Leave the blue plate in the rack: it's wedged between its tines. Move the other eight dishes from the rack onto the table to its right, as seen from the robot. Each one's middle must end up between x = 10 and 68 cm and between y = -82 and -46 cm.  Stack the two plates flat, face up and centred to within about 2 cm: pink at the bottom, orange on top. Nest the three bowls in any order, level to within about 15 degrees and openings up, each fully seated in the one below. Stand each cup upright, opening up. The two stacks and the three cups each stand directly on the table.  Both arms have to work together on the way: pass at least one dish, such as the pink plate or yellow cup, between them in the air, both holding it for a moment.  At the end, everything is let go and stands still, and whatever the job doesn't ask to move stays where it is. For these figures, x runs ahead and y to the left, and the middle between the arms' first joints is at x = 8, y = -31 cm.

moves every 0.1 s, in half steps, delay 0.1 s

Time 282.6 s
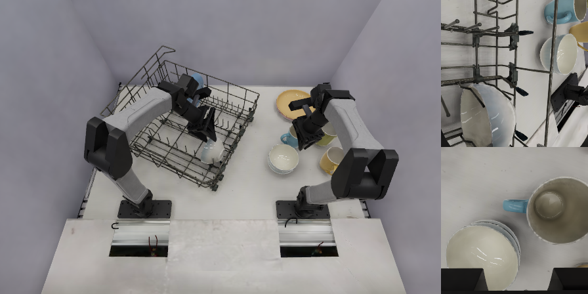C561 R580681349484598510594512533019 L492672352566574491568435468050

L498508500
L498508500
L499506498
L497504497
L497496497499500506524
L495486497498498508524
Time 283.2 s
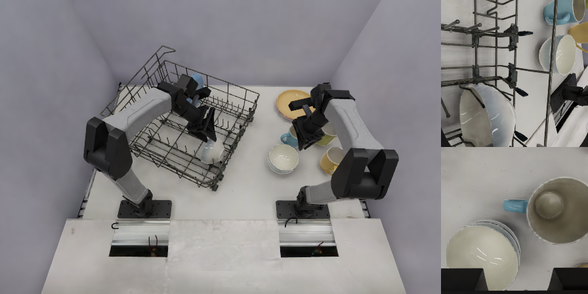C561 R580681349484598510594512533019 L492672352567574490568434468054

L491488496506498520514
L488486499514496528500
L487490501520496538500
L485496501524494545500
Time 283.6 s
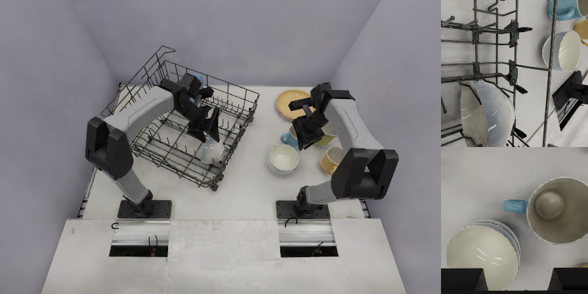C561 R580681349484598510594512533019 L492671351561579491572440465074

L482500500526494547500
L479504501527492550500
L477506503527490552500
L476506505529490552500
